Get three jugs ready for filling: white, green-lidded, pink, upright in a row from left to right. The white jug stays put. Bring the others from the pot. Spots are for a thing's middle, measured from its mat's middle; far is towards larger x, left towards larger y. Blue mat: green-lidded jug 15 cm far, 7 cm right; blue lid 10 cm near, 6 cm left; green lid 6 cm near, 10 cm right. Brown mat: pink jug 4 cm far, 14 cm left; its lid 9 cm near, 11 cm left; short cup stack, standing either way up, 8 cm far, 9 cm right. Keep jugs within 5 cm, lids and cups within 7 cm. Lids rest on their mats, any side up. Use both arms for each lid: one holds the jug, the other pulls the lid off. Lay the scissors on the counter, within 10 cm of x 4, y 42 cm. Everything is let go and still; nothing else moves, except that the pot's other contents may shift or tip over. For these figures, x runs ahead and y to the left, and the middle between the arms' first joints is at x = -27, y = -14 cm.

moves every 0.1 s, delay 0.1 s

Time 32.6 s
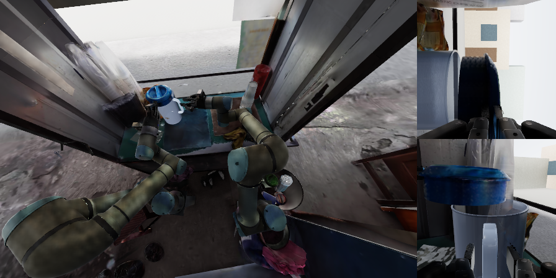C563 R449646393406520526527502596040 L416623371499498600501400498008

R547493469487512490500 L490499465498522500492
R541494468486513489500 L491499465497521501492
R540495469486513489500 L490499465497521500492
R539495469486513489500 L490504465497521501492
R539495468486513489500 L490510466496521501492
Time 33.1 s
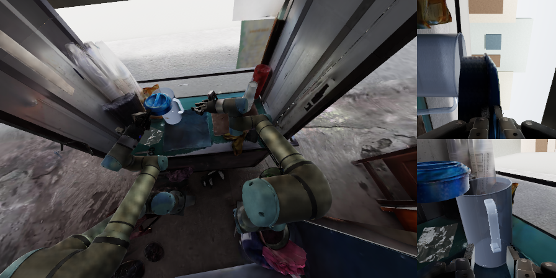C563 R470643379417541537546515587040 L412622355533502594501400501008

R539495468486514489500 L493530472493517503492
R540496468486514489500 L495546477490513505492
R540496468485514489500 L498561484489508507492
R539495468485513490500 L499563488489505507492
R539495468485513490500 L500566491489503507492
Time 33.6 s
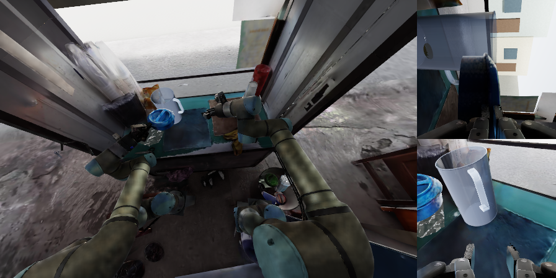C563 R488641364434563541567523571040 L410639344552516584509401513007

R539494468486513489500 L500565491489503507492
R540495468486513489500 L500562492490503507492
R539494468486513489500 L500560493490503506492
R540495469486513489500 L500547495493502504492
R539494468486513489500 L500536497496501502492
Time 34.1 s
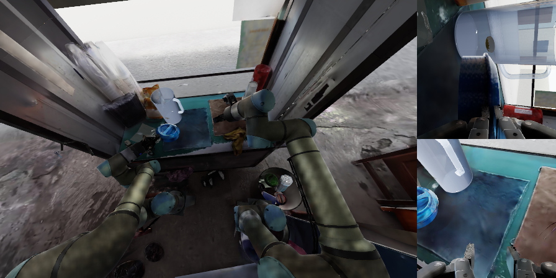C563 R507639350455582536583524550040 L410667340553535577520406528007

R541495468486514489500 L500526499
R540495467486514490500 L500525499
R543496467486515490500 L501525499
R544496467486515490500 L501525500
R547497467487516491500 L500525500
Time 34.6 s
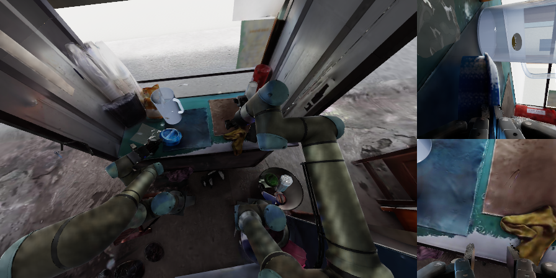C563 R526636335477595523595517525040 L410679339553536576521407530007

R547498467487516492500 L500525500
R550500467488518493500 L500525499
R552501467489518493500 L500525499
R555504467491520494500 L500517500
R556505467492520495500 L500508500
